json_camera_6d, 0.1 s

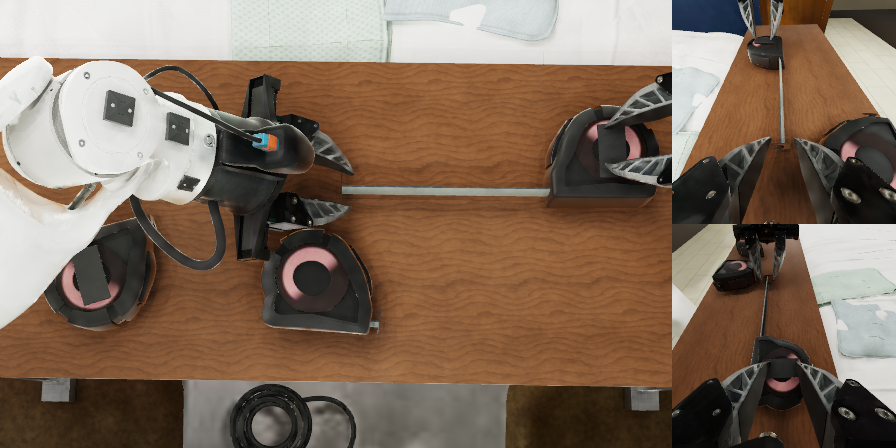R 244 -64 837, -66 12 74, 3 -98 19, 37. L 0 -31 858, 71 17 68, -6 98 -18, 29. Camera 860, -1 -19 -98
{"right": {"position": [0.244, -0.064, 0.837], "rotation": [-0.748, -0.147, -0.647, 0.029, -0.982, 0.189], "gripper": 0.037}, "left": {"position": [0.000, -0.031, 0.858], "rotation": [0.697, -0.088, -0.712, -0.060, 0.982, -0.180], "gripper": 0.029}}

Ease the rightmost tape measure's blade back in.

{"right": {"position": [0.242, -0.062, 0.843], "rotation": [-0.747, -0.145, -0.649, 0.027, -0.982, 0.189], "gripper": 0.037}, "left": {"position": [0.000, -0.030, 0.863], "rotation": [0.698, -0.094, -0.710, -0.053, 0.982, -0.182], "gripper": 0.021}}
